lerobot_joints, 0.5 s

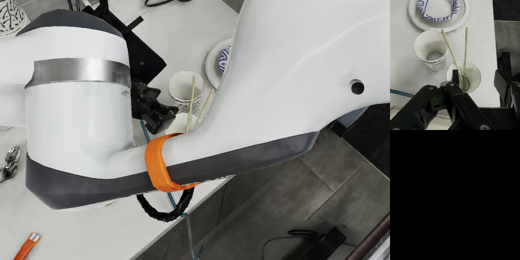R joints 35 25 5 -92 -32 91 -45, 526 250 272, 3 -63 -78, -100 -5 0, 50. Camera 238 399 777, 37 -28 -89, -62 -78 -1
{"j1.pos": 34.8, "j2.pos": 25.4, "j3.pos": 4.9, "j4.pos": -91.8, "j5.pos": -32.1, "j6.pos": 90.8, "j7.pos": -45.3, "grip.pos": 56}

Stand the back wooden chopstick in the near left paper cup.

{"j1.pos": 35.0, "j2.pos": 25.1, "j3.pos": 4.6, "j4.pos": -92.1, "j5.pos": -32.2, "j6.pos": 91.0, "j7.pos": -45.3, "grip.pos": 56}
